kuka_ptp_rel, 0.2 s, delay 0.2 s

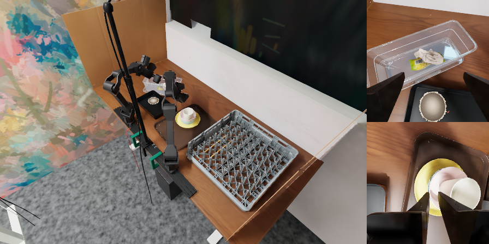R joints 51 131 126 -81 21 42, 335 68 150, 33 -17 -93, 12 -97 22, 13. L joints 23 72 55 -32 8 9, 328 361 194, 66 13 -74, 19 -98 0, 86. Camera -325 -743 1100, 43 51 -75, 76 -65 0

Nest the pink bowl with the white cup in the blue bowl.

R: PTP_REL {A1 -0.79, A2 -11.91, A3 -16.22, A4 11.55, A5 -3.17, A6 -10.13}
R: GRIP(85.8)
L: GRIP(86.0)
